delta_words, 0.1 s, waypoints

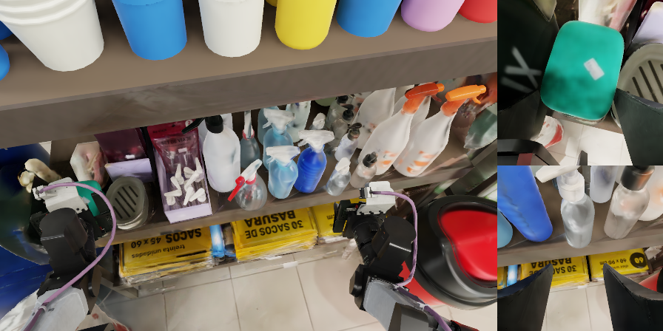R 251 739 312, -7 31 95, 100 1 7, 57. L -368 736 279, -43 42 80, 89 7 44, 86. Camera 816, 2 87 49, 100 -2 0

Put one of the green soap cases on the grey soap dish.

R right 0 tipaway 0 open 1 L right 1 away 6 cw 1 open 1
